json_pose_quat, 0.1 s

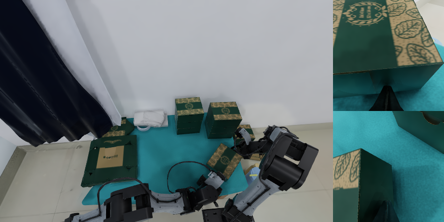R 284 -405 63, 30 65 -70, 63 -69 -36, 0. L 163 -300 28, 58 -72 -38, -78 -63 1, 0. Camera -46 -63 833, 62 -2 -78, -7 -100 -3
{"right": {"position": [0.284, -0.405, 0.063], "rotation": [0.285, -0.880, -0.276, -0.260], "gripper": 0.000}, "left": {"position": [0.163, -0.300, 0.028], "rotation": [0.242, 0.750, -0.356, 0.502], "gripper": 0.000}}

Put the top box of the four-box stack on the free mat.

{"right": {"position": [0.257, -0.415, 0.038], "rotation": [0.278, -0.899, -0.263, -0.214]}, "left": {"position": [0.194, -0.288, 0.023], "rotation": [0.214, 0.761, -0.323, 0.521]}}
